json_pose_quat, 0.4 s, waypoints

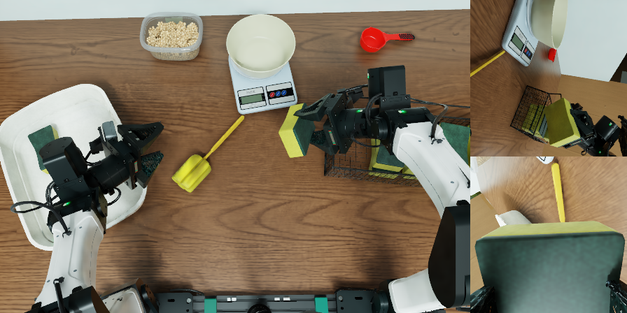R 359 -92 160, 26 77 -58, -56 -37 -74, 56. L 317 211 184, 66 -68 -31, 26 -18 95, 89. Camera 17 26 915, 34 3 -94, -1 -100 -4
{"right": {"position": [0.359, -0.092, 0.160], "rotation": [0.458, -0.827, 0.326, 0.022], "gripper": 0.056}, "left": {"position": [0.317, 0.211, 0.184], "rotation": [0.549, 0.741, 0.327, 0.207], "gripper": 0.089}}

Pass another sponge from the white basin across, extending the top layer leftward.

{"right": {"position": [0.364, -0.213, 0.195], "rotation": [0.253, -0.946, 0.194, -0.059], "gripper": 0.052}, "left": {"position": [0.312, 0.341, 0.153], "rotation": [0.255, 0.840, 0.316, 0.359], "gripper": 0.090}}
